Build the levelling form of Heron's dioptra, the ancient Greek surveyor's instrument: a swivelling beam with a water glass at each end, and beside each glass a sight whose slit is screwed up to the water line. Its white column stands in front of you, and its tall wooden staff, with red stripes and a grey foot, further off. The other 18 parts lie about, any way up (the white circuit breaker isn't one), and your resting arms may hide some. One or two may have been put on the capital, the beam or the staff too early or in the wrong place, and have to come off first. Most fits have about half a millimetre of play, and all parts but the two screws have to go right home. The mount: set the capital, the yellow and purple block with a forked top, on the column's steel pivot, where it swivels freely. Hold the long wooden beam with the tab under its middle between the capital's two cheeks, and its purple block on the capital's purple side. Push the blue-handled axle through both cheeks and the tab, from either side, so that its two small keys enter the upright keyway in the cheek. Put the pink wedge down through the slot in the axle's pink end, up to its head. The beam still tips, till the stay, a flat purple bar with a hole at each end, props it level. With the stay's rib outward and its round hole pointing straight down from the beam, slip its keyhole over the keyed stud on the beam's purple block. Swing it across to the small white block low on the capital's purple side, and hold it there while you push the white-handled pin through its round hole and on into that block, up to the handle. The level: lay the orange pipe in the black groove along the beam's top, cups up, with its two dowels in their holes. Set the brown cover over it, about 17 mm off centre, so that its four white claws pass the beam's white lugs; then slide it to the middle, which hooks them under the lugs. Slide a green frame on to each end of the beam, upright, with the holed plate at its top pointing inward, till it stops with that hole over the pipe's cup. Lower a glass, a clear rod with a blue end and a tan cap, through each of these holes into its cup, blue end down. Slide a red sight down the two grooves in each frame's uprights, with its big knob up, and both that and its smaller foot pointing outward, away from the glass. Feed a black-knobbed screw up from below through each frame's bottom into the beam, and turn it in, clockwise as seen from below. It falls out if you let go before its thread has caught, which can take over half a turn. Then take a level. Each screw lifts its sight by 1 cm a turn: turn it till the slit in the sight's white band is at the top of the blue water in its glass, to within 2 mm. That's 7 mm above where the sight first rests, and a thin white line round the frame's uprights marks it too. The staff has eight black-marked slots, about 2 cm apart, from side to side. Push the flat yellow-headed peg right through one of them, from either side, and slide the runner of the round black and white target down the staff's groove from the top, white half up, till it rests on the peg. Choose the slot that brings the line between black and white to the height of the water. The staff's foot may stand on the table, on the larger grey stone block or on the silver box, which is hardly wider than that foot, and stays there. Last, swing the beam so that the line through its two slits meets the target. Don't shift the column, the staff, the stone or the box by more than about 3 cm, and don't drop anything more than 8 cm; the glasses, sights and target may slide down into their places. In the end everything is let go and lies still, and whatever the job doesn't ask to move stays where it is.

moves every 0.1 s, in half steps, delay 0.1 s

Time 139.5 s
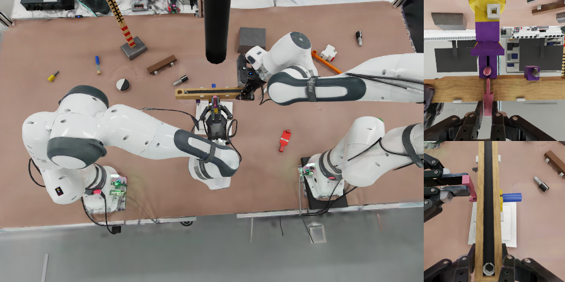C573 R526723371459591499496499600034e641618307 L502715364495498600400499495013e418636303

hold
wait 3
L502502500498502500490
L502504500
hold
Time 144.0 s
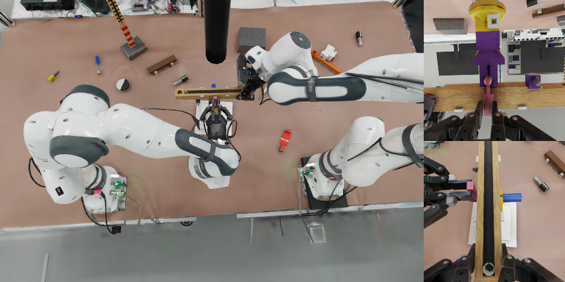C573 R526723371459591499496499600034e641618307 L502718364496500600400498496013e419637304

hold
hold
hold
hold
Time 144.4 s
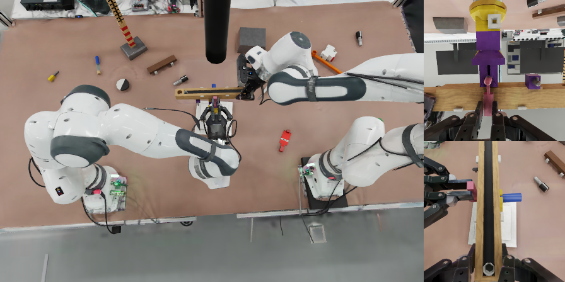C573 R526723371459591499496499600034e641618307 L502718364496499600400499496013e419637304

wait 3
L500504498
L500512498
L500518498
L500524498
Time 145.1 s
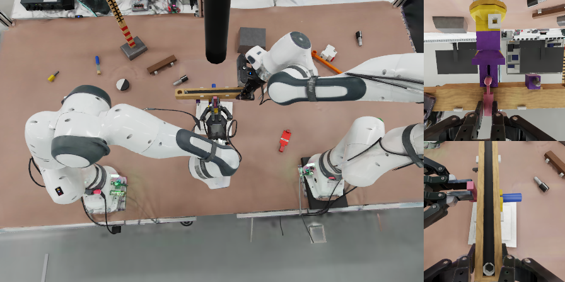C573 R526723371459591499496499600034e641618307 L502718364495499600400499495013e420637304

L500528498
L500532498500502502490
L500524496
L500518498
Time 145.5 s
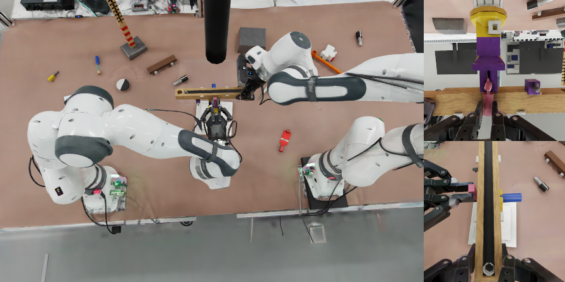C573 R526723371459591499496499600034e641618307 L502720364495499600400500495013e421638305

L500514500
L500510500
L500506500
L500506500
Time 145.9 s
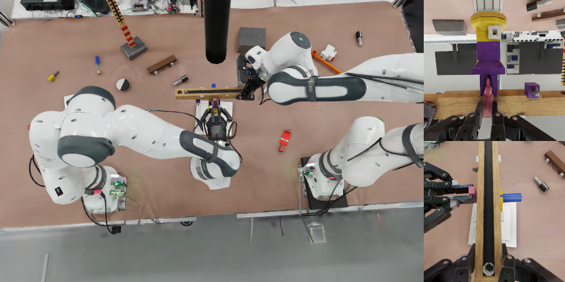C573 R526723371459591499496499600034e641618307 L502722364495499600400499495013e422639305

L500506500
L500504500
hold
hold
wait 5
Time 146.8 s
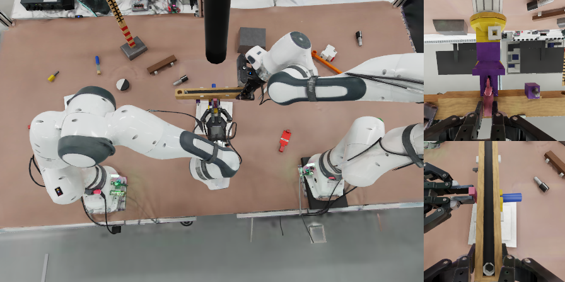C573 R526723371459591499496499600034e641618307 L502722364496498600400499496013e422639305

hold
L500504500500500500526
L500504500500500500526
L500504500500500500526
L496500500500498500516
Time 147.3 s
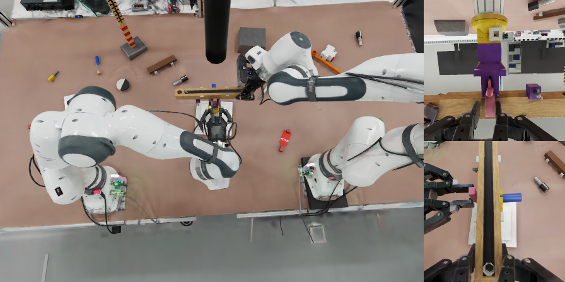C573 R526723371459591499496499600034e641618307 L503723364497499600400499497029e422640305

L494494502
L494490502
L494488502
L496488500
L496488500
L496490500
L496490500
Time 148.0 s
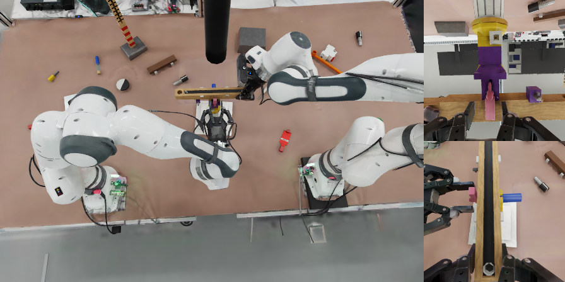C573 R526723371459591499496499600034e641618307 L503723364496499600400499496039e422640305

L494494498
L494496498
L496498498
L494500498
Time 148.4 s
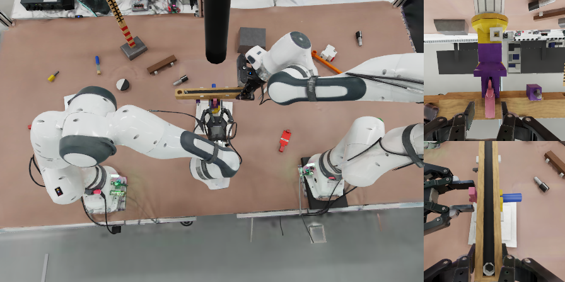C573 R526723371459591499496499600034e641618307 L503722364496498600400499496039e422640305

L494500498
L494502498
L496502498
hold
hold
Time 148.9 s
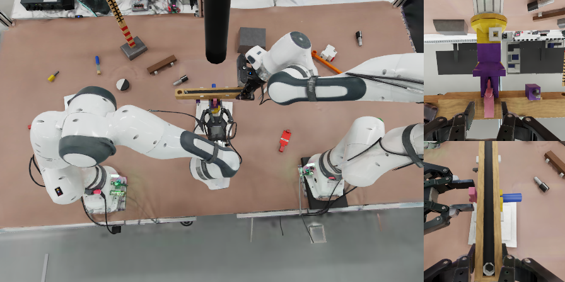C573 R526723371459591499496499600034e641618307 L502722364496498600400499496039e422640305

hold
hold
L499500492500500500535
L499500486500500500535
L496502468500500500534
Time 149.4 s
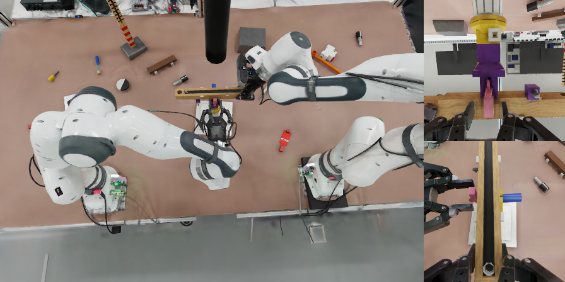C573 R526723371459591499496499600034e641618307 L502723364495499600400499495046e422640305

L495504452498498500522
L478518440496492498509
L464530438492486497500
L433550448486474495500
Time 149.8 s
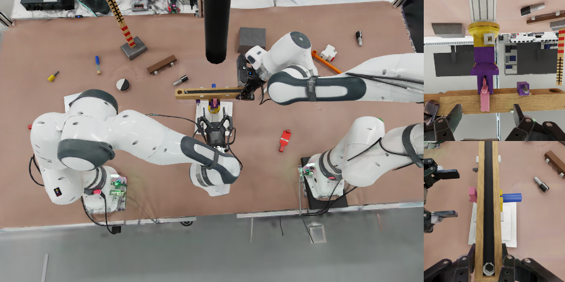C573 R526723371459591499496499600034e641618307 L500723357492500600400498492074e423640303

L410568458482464493500
L386580471477452488500
L373586478475446486500
L363582481473438482500
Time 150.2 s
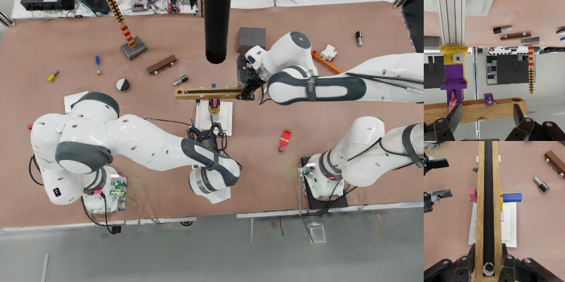C573 R526723371459591499496499600034e641618307 L481732348469512594405499469074e423639302

L357574483473434480500
L355562485475430476500
L355550485476430472500
L357538485478428467500
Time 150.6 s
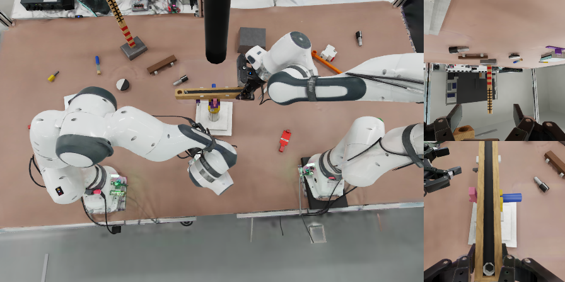C573 R526723371459591499496499600034e641618307 L461741344442526578420499440074e421639305

L357526485482428463500
L357514485486428461500
L357510487491428459500
L358506489497428460500
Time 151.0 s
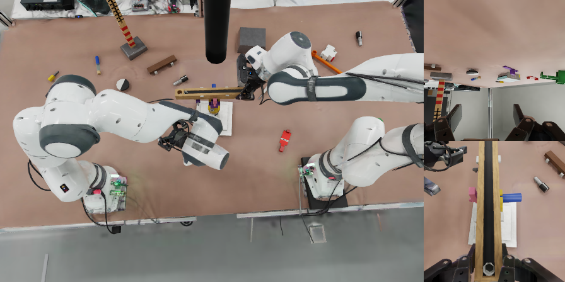C573 R526723371459591499496499600034e641618307 L439746341422543545450501413074e410632309

L358504493501428460500
L360504497507426460500
L364504501508426462500
L367504506512426463500
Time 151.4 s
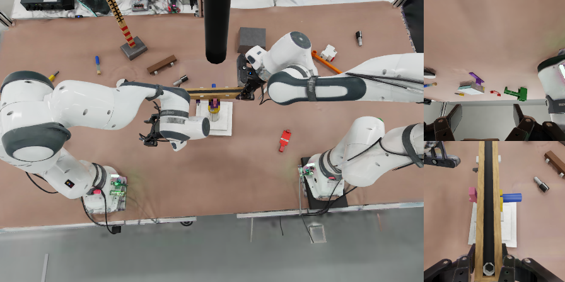C573 R526723371459591499496499600034e641618307 L418747338419558511488503401074e394623304

L371506508514424463500
L375508514518424465500
L379510518520424467500
L382514522522424469500
